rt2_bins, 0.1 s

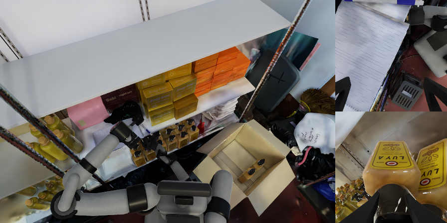R 402 248 289, 55 84 -1, 67 -44 -60, 26. L 277 263 552, 28 1 -96, -61 -77 -19, 89. Camera -130 47 1441, 54 3 -84, 5 -100 0

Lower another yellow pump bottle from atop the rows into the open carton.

0 129 124 131 138 139 133 255 128 128 128 128 128 128 2
